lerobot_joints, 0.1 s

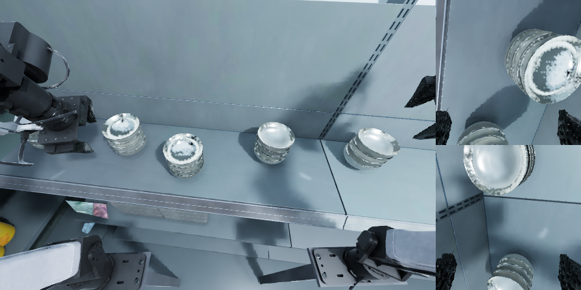R joints -26 76 93 -86 -5 75, 240 -409 277, 34 -6 -94, -92 17 -34, 80. L joints 8 71 72 -70 1 -89, 263 348 208, 35 4 -93, 93 11 36, 80. Camera -35 44 527, 64 -3 -77, -3 -100 2
{"right_j1.pos": -26.3, "right_j2.pos": 76.4, "right_j3.pos": 92.6, "right_j4.pos": -86.4, "right_j5.pos": -5.2, "right_j6.pos": 74.6, "right_grip.pos": 85, "left_j1.pos": 7.9, "left_j2.pos": 70.8, "left_j3.pos": 71.7, "left_j4.pos": -69.6, "left_j5.pos": 0.5, "left_j6.pos": -88.9, "left_grip.pos": 85}

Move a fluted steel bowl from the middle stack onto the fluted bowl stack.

{"right_j1.pos": -26.3, "right_j2.pos": 76.4, "right_j3.pos": 92.6, "right_j4.pos": -86.4, "right_j5.pos": -5.2, "right_j6.pos": 74.6, "right_grip.pos": 85, "left_j1.pos": 17.4, "left_j2.pos": 72.1, "left_j3.pos": 74.9, "left_j4.pos": -71.7, "left_j5.pos": 4.2, "left_j6.pos": -79.5, "left_grip.pos": 85}
